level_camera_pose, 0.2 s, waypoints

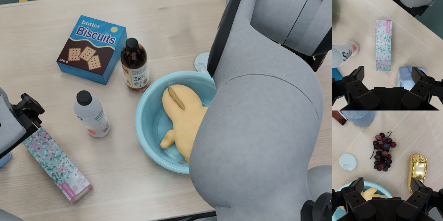R 256 733 415, 0 100 0, 79 0 -62, 85. L -293 712 225, 0 100 0, -73 0 -68, 85. Camera 944, 0 93 37, 100 0 0
R564683354500600500579500438085 L427678306500600500427500432085

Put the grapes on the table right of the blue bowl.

done
